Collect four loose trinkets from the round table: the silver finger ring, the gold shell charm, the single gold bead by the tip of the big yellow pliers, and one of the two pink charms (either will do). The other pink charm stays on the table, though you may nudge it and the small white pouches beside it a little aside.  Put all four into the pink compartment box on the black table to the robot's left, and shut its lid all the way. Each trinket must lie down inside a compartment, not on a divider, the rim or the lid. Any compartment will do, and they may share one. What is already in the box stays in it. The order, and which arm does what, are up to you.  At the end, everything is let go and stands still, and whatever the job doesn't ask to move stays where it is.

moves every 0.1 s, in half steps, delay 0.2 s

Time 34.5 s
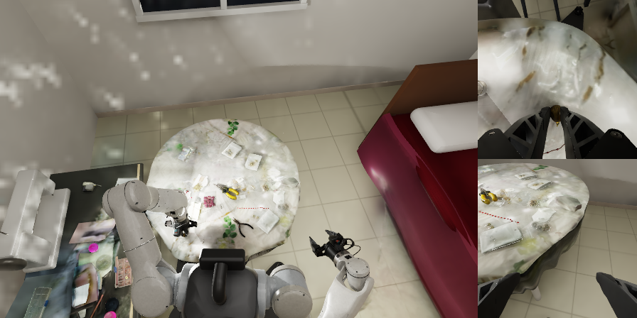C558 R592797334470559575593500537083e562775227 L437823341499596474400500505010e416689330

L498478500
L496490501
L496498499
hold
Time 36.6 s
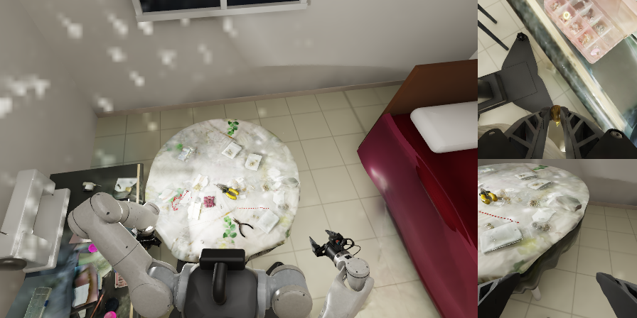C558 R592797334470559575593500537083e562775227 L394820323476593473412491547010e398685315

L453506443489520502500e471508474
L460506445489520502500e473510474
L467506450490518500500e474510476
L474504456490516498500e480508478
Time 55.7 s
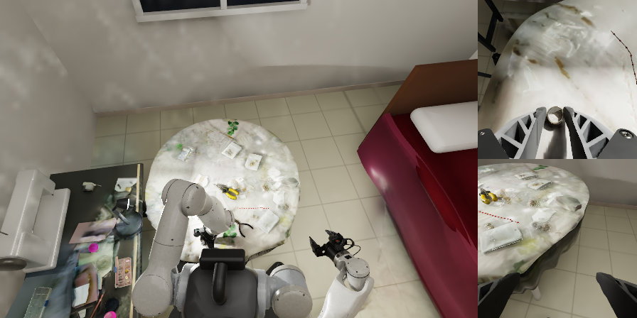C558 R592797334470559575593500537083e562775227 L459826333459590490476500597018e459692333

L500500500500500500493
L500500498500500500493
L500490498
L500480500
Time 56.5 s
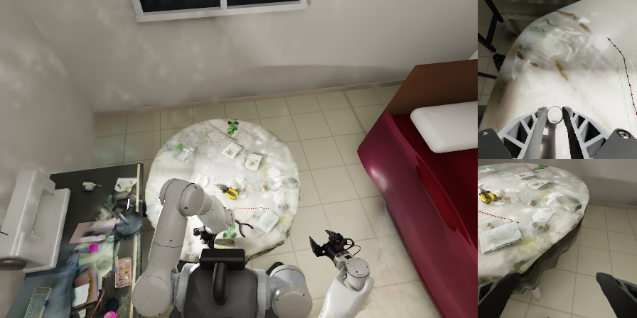C558 R592797334470559575593500537083e562775227 L459822333459590490476500597017e458689332

L498490500
hold
hold
hold
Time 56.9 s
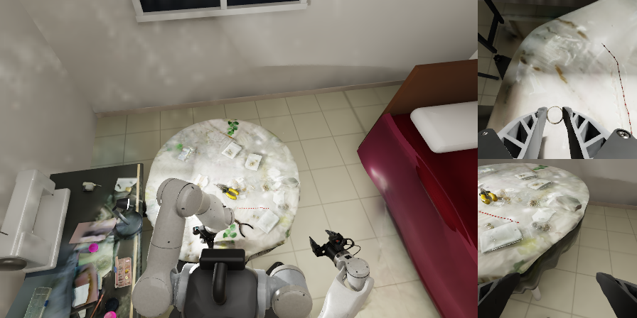C558 R592797334470559575593500537083e562775227 L459818333459590490476500597017e456686331

L484498507e489498502
L444498525504496503490e468496506
L383500541509488508490e441496510
L331500539509484514490e416498509
L292502516507482516490e397500505
L276504478501482515490e386504499
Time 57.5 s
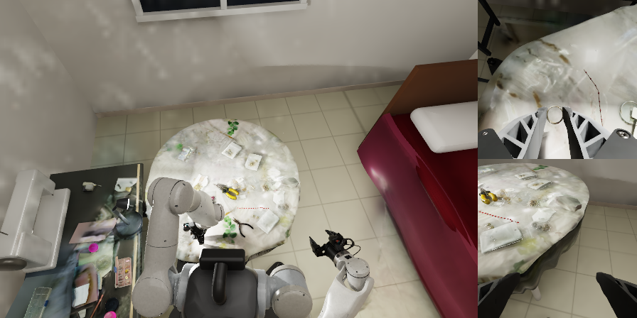C558 R592797334470559575593500537083e562775227 L442818339456589492472495596017e448685332

L277506432495480515490e382508490
L299510393489480512490e383514482
L333512368484482507490e395518476
L373512363485484505490e412518474
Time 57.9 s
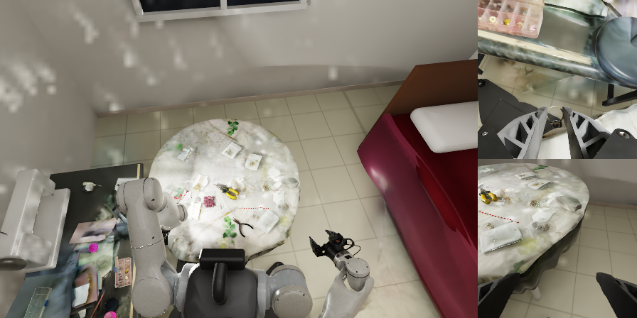C558 R592797334470559575593500537083e562775227 L398819333448584486461492592017e425686331

L416508383487488501490e433516476
L454506425490494500490e460510484
L484502470e485504493
L497500495
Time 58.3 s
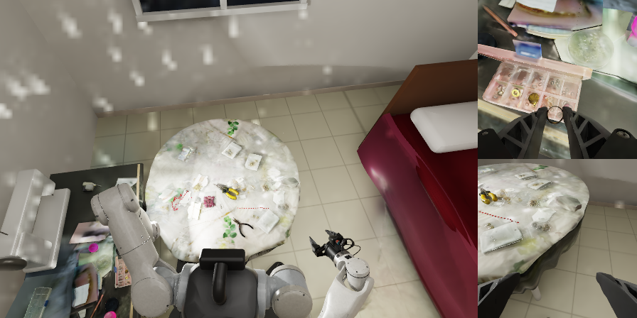C558 R592797334470559575593500537083e562775227 L375821308448581473453499588017e409689326

hold
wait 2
L496506497
L496512497
L498516498
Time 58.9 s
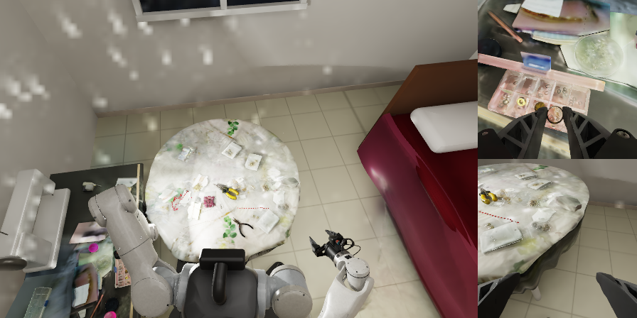C558 R592797334470559575593500537083e562775227 L373822306448581472453501588017e407690326

L500514500
L500510500
L500506502
hold
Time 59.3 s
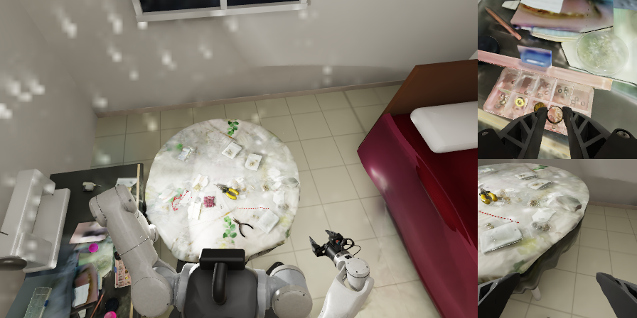C558 R592797334470559575593500537083e562775227 L373824306448580471453501588017e406692326

hold
L500502500502500500514
L500502500502500500507
hold
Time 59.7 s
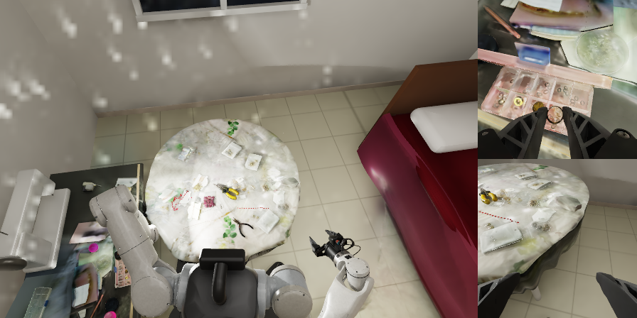C558 R592797334470559575593500537083e562775227 L373825306448581472453500588018e406693327

hold
hold
hold
hold
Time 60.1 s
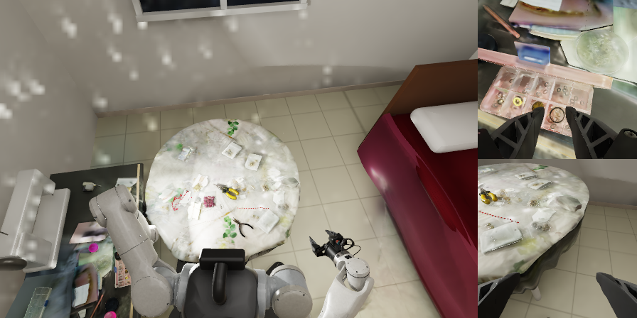C558 R592797334470559575593500537083e562775227 L373825306448581472453500588024e406693327

L500492500
L500486500
L497476504500500500482
L497472505500500500482
L496472507500500500492
L495474505506500489496
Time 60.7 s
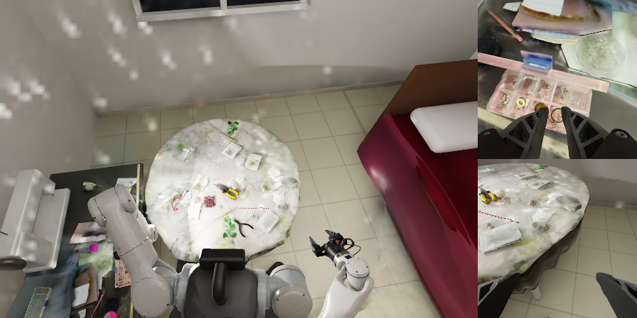C558 R592797334470559575593500537083e562775227 L373822306448581472452500588009e406690325

L495474505513500476500
L492474498514498472500
L492476500516500473500
L492476500516500473500
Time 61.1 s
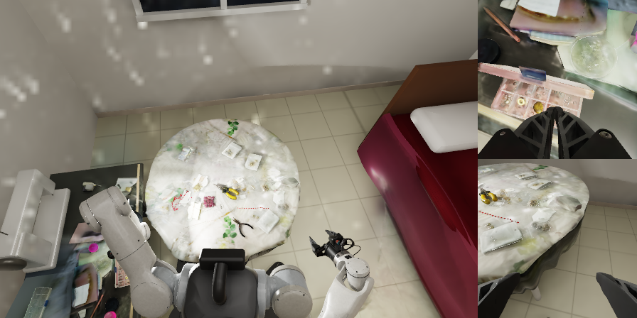C558 R592797334470559575593500537083e562775227 L373817307456586476453500588000e406682320

L492476498516498471500
L489476502516498471500
L487476501516498473500
L491484502509498486500
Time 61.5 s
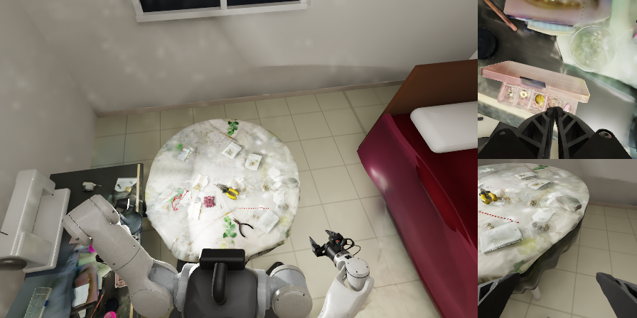C558 R592797334470559575593500537083e562775227 L372812307479597488453501588000e403674308

L492494500
hold
hold
hold
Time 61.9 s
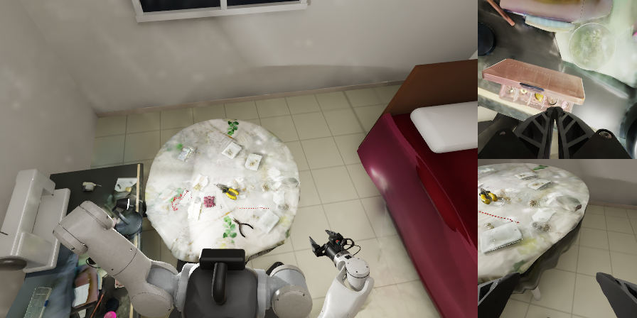C558 R592797334470559575593500537083e562775227 L371810308488599493452500588000e401671303

hold
L488498498
L476498495
L469498492
L471504492
L471508492
L477508493
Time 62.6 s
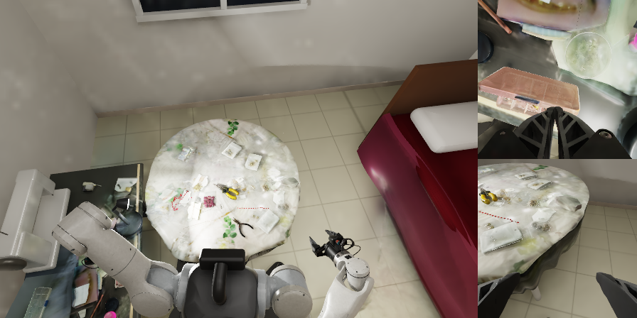C558 R592797334470559575593500537083e562775227 L367810307488599493452500588000e400672302

L493514496
L508520500
L514522503
L520518504
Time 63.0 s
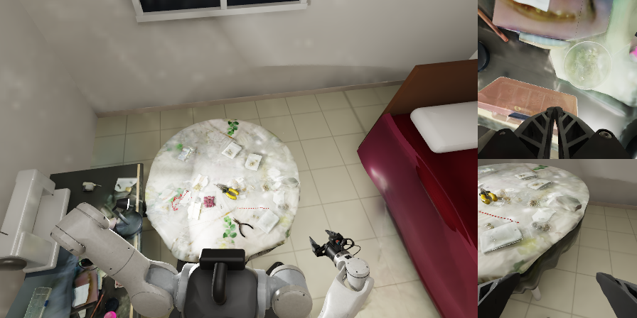C558 R592797334470559575593500537083e562775227 L364812306488599493452500588000e397675303

L525516505
L527514506
L525516505
L522520504
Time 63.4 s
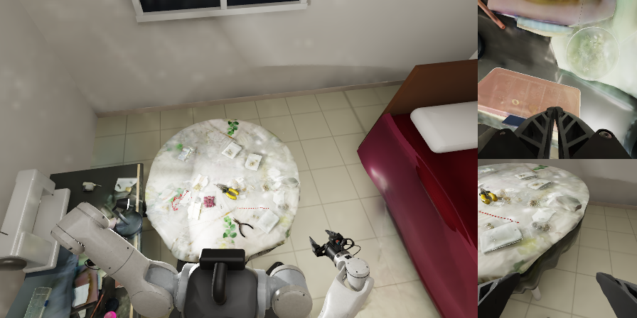C558 R592797334470559575593500537083e562775227 L368816307487599493452500588000e396677304

L522522504
L518522502
L516524503
L514526503
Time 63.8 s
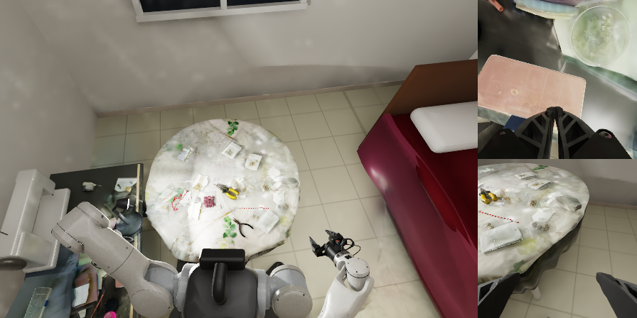C558 R592797334470559575593500537083e562775227 L372820308487599493452500588000e395679305

L508520502
L502514500
L498508502
L500506502
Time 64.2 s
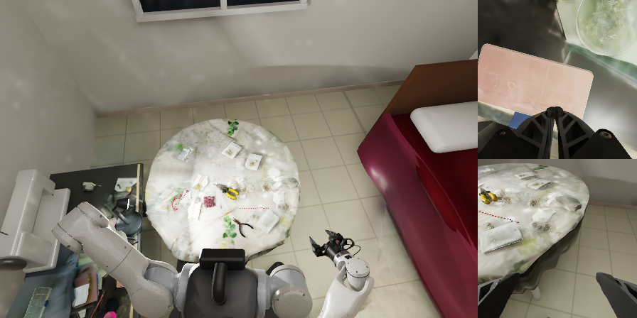C558 R592797334470559575593500537083e562775227 L375824308488599493452501588000e393682307

hold
hold
hold
hold
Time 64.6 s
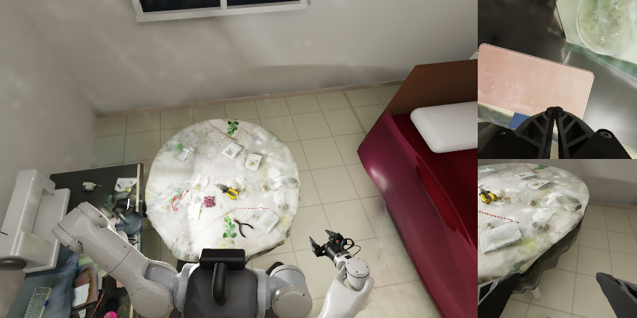C558 R592797334470559575593500537083e562775227 L375825309488599492452501588000e392683307

L500494500
L500486500
L500476500502502500530
L502472500500500500530
L504470501500500500522
L506470501500500500505
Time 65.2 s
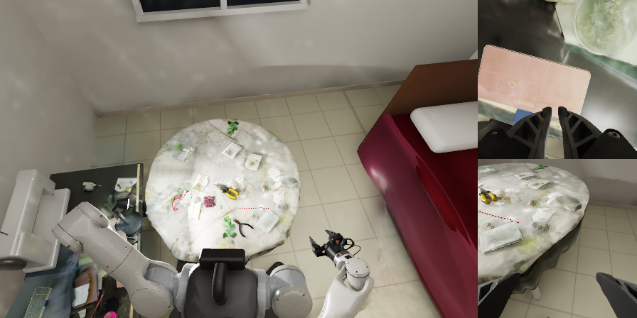C558 R592797334470559575593500537083e562775227 L375822309488599493452500588017e394680306

L504478499
L504478501500500502531
L504472499500500502531
L504470499500500500519
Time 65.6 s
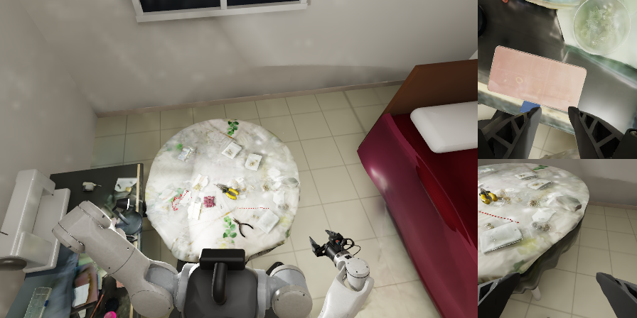C558 R592797334470559575593500537083e562775227 L376817309488599493452500588035e397676305

L504470499
L504478501
L502490500
hold
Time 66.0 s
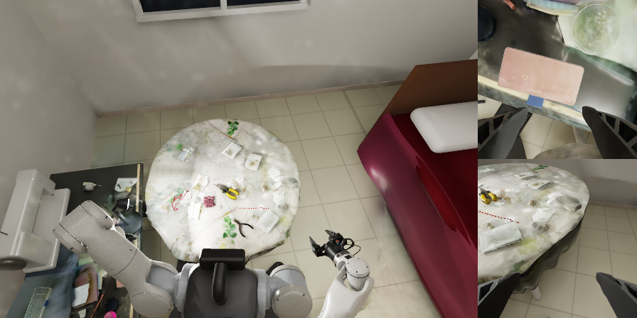C558 R592797334470559575593500537083e562775227 L377811309488599493452500588060e401671303

hold
hold
hold
hold
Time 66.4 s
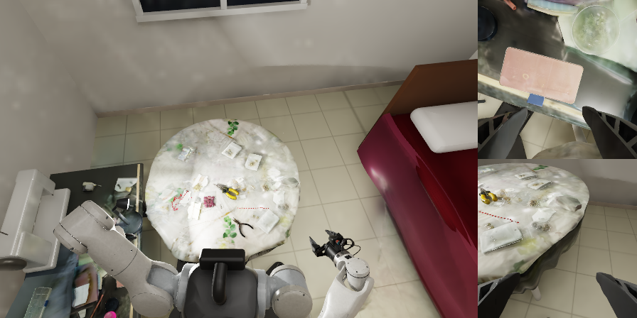C558 R592797334470559575593500537083e562775227 L377811309488599493452500588060e402671303

hold
hold
hold
hold
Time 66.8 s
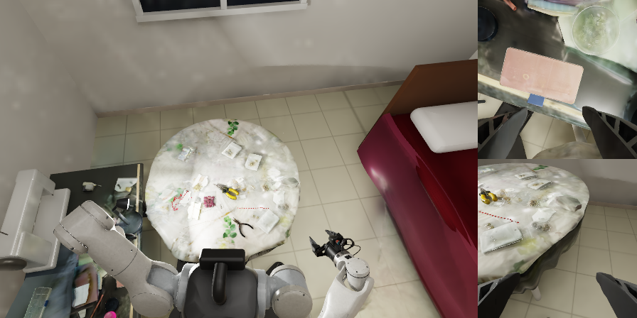C558 R592797334470559575593500537083e562775227 L377810309488599493452500588060e402671303

hold
hold
hold
hold
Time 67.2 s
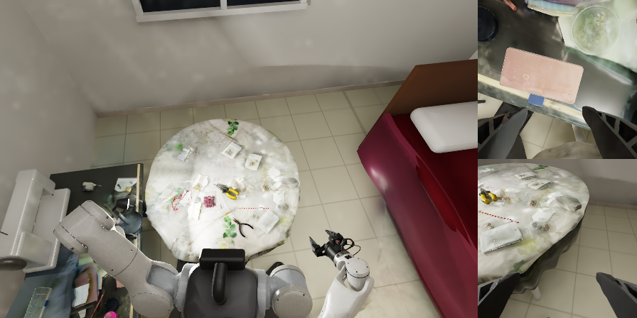C558 R592797334470559575593500537083e562775227 L377810309488599493452500588060e402671303

done
